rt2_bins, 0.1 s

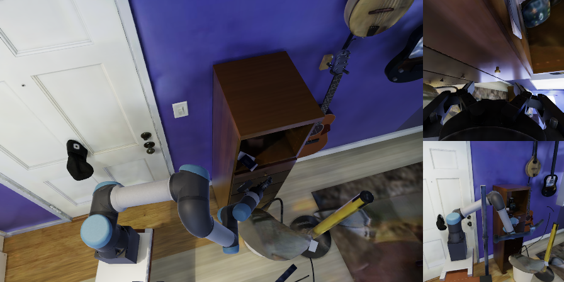R 740 306 -49, 53 71 -46, 53 14 84, 85. Camera 446 -258 1325, 1 51 -86, 100 -1 0

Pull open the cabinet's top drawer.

0 130 132 128 128 128 128 45
